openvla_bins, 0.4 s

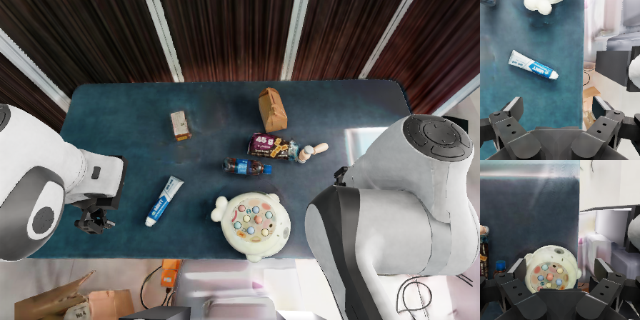R 217 115 579, 1 43 90, -2 90 -43, 85. L -280 96 585, 2 41 91, -3 91 -41, 85. Camera 883, -2 -41 -91

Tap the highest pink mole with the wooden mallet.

131 109 150 127 119 121 255 128 128 128 128 128 128 255
